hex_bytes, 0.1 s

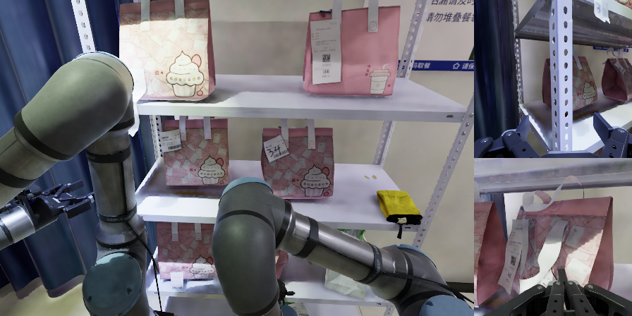R 97 848 714, -10 0 100, 99 1 10, 1. L -422 450 674, 56 0 83, 83 0 -56, 88. Camera 966, 0 47 89, 100 0 0

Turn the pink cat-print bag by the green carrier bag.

800827814800800800FFA800800800800800800000
